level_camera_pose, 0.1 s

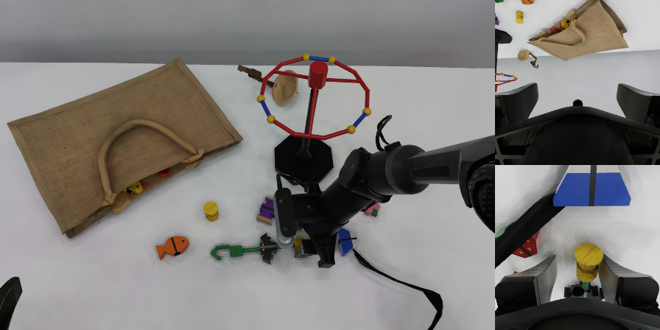R 78 685 282, -34 94 -1, 9 2 -100, 45. L -294 397 118, 8 51 86, -99 -3 11, 99. Camera 698, -2 84 54, 100 2 0
R519671320466594499509502400045 L426599279508551586401497511099

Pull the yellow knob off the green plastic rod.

R520671319467594497510500400044
